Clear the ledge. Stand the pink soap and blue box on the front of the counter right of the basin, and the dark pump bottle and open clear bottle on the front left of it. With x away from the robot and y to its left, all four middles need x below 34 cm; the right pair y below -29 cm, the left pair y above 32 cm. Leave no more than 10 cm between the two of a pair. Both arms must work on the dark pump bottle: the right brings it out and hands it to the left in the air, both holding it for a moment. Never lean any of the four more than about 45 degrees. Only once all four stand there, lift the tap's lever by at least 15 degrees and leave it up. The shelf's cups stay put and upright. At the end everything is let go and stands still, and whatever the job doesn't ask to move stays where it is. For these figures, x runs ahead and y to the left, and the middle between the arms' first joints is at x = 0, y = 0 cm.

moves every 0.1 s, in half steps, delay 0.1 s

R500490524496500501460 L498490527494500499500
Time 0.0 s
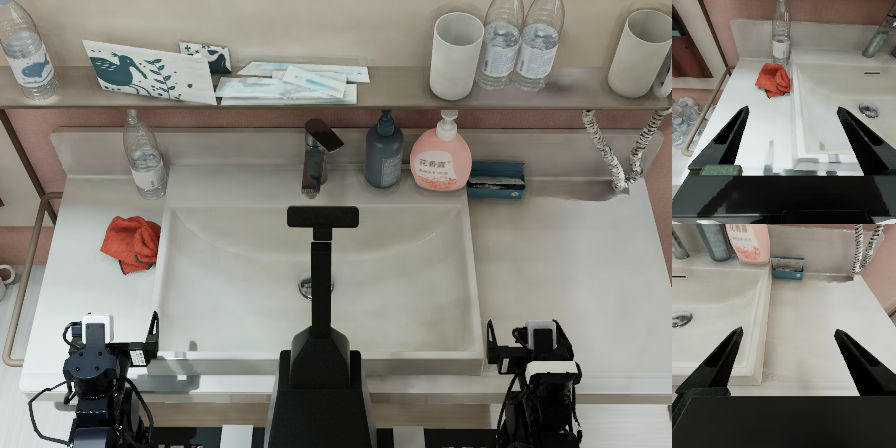C556 R578815407497527596600501503101 L412811407497525597600498503101

R500480547490500500460 L497482555487500498500
R498478584478500500460 L496480594477500498500
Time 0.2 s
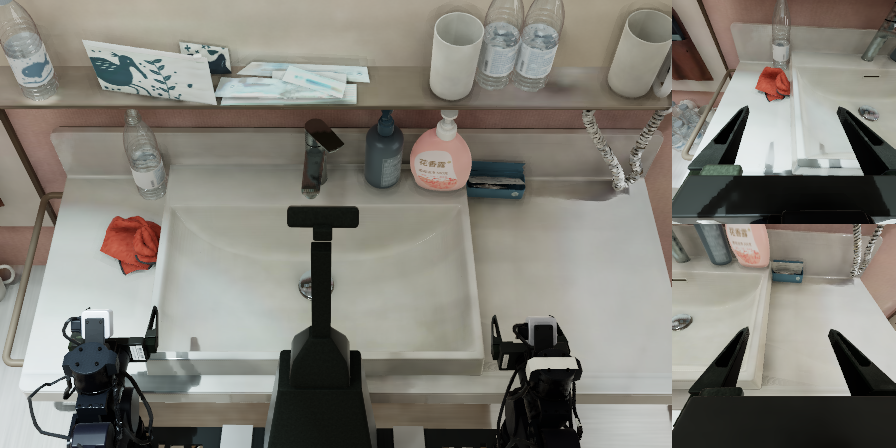C556 R578813409497526596600501503078 L412809410497526597600498503101

R498478608469500499460 L494476619473498498500
R502490628467500500470 L493480635475498498500
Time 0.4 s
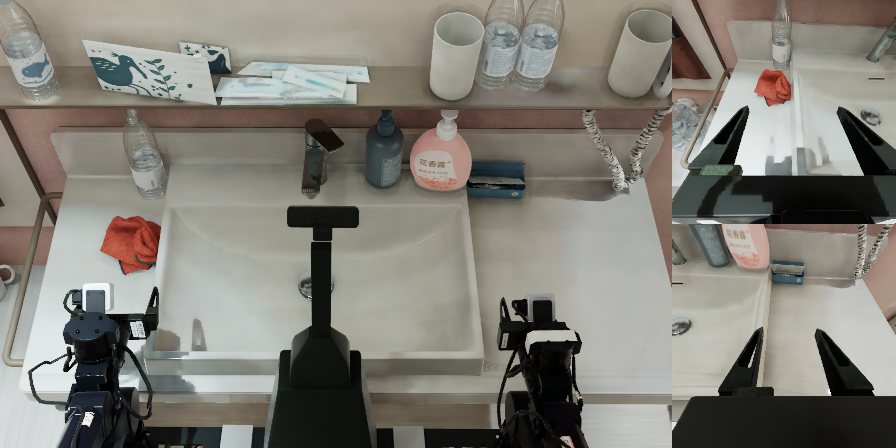C556 R578810417497532595600501503049 L411807420497533594600498504101

R505506637465502500485 L491486639482500499500
R525532634470506501500 L490502640488498500500
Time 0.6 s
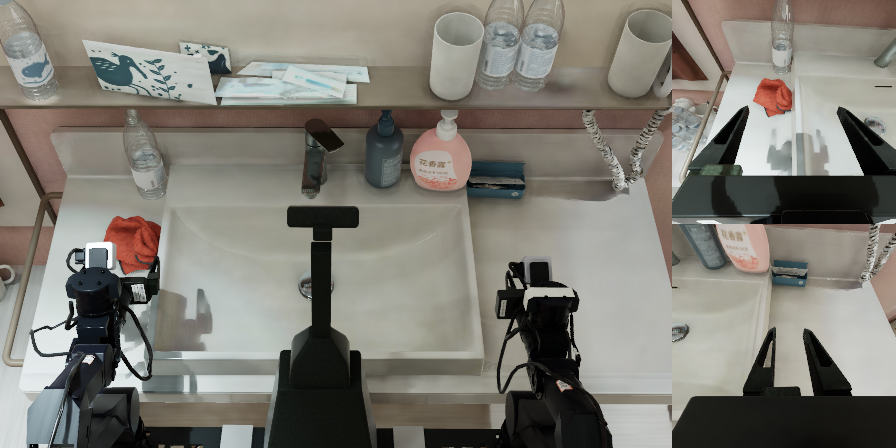C556 R577808429497541591600501503028 L411804433497540592600498504101

R538544625478508500500 L486512640492494501500
R554558614482512499500 L488522640496494503500
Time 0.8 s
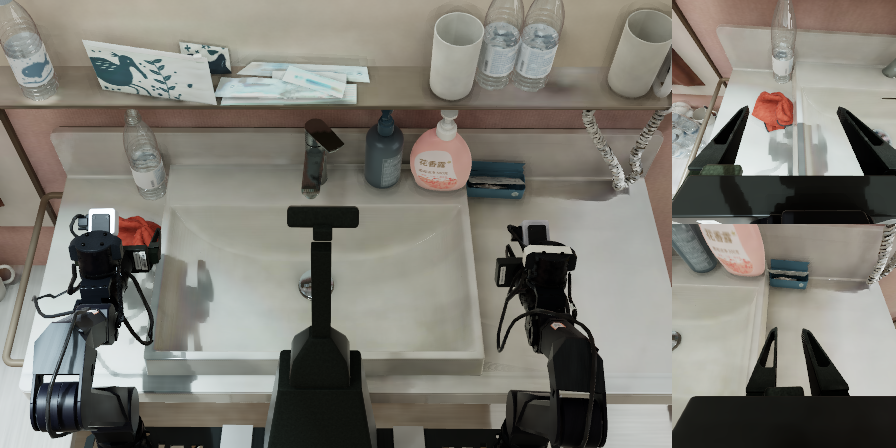C556 R580810442498548588600501502026 L409804447496542591600499505101

R556560612484510501500 L490522640
R556562612484510501500 L491524636498498500500
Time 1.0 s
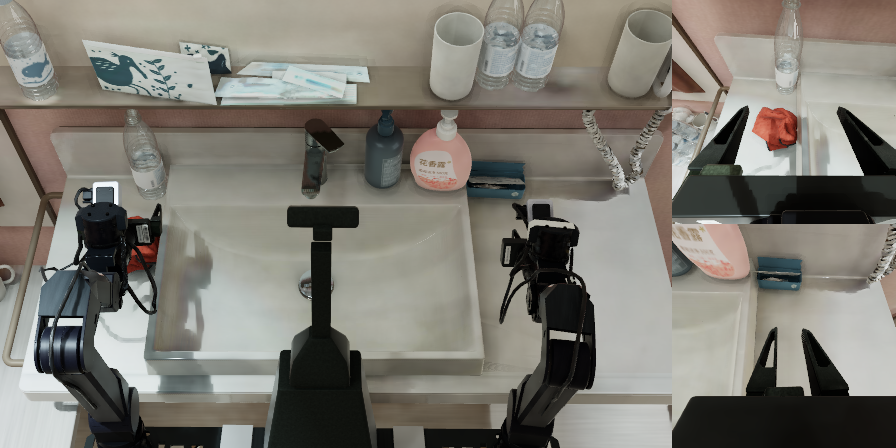C556 R584815453501552585600501498026 L408805460494543590600500507101

R552562613486510500500 L490524634
R539562611488506500500 L492518605
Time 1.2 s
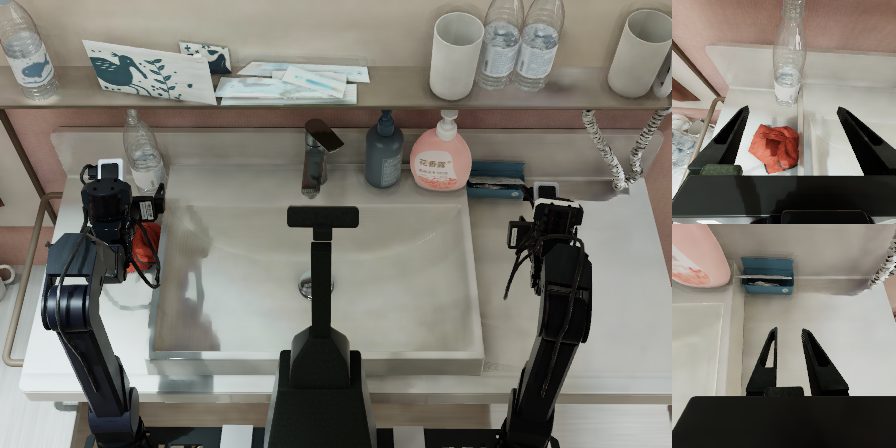C556 R590820464504556583600501495026 L407807473494543590600500507101

R528562607488504500500 L491514575498496500500
R518550582490504500500 L496508535
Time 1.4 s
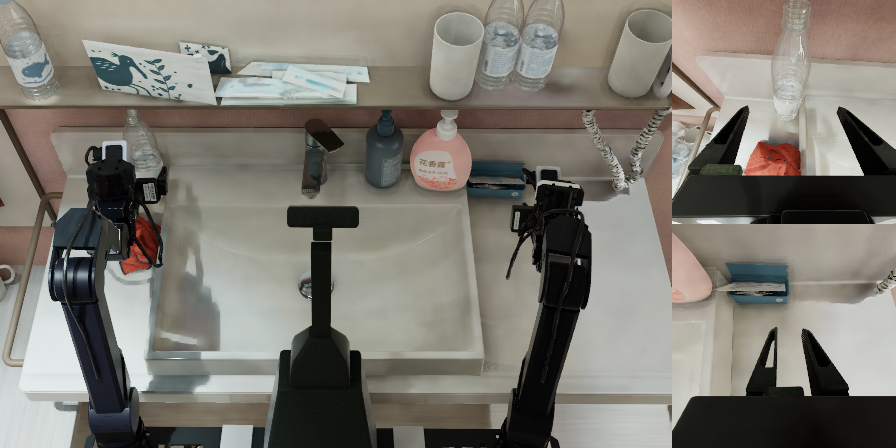C556 R593825475505559581600500494026 L406810483493544589600500507101

R508540559492502501500 L502498514502500500500
R501522528 L504500501
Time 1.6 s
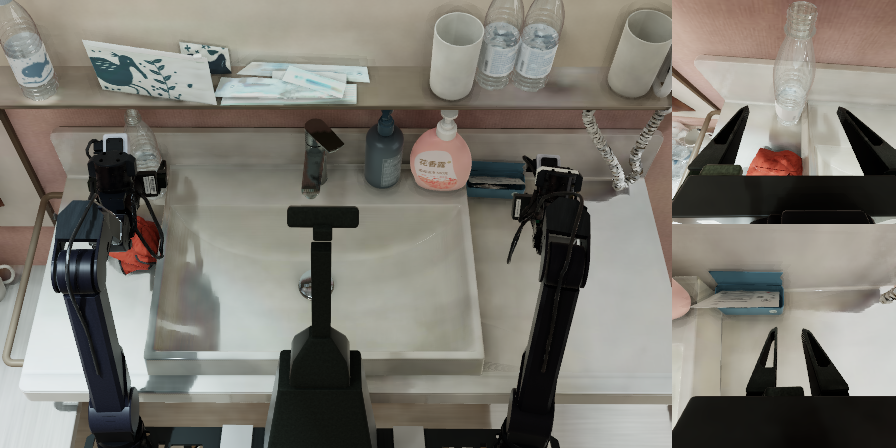C556 R595829483506561579600499492026 L406810486492544589600500508101

R500506510
L502504500
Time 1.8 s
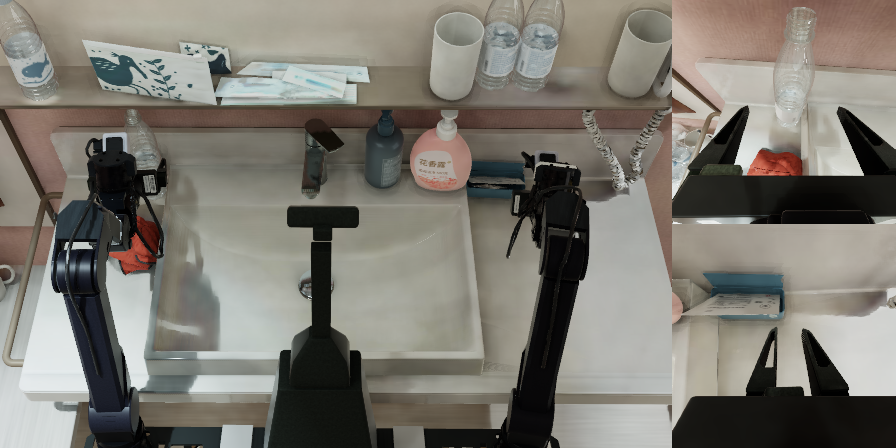C556 R595831485506562578600500493026 L406810486492543590600500508101

hold
L504502499
